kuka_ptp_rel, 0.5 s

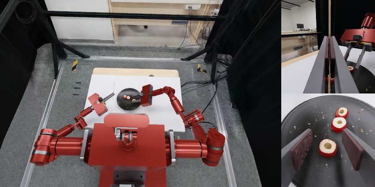R joints 144 -89 -126 -42 77 69 -72, 462 5 48, 5 78 -63, 100 -8 -1, 42. L joints -85 -66 132 -87 11 -35 -24, 447 159 147, 57 -80 17, -82 -58 0, 1. Camera -157 -42 1257, 49 -1 -87, 2 -100 2

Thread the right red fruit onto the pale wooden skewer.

R: PTP_REL {A1 -0.64, A2 -0.11, A3 -0.02, A4 2.61, A5 0.75, A6 -1.16, A7 -3.13}
R: GRIP(40.5)
L: GRIP(0.0)
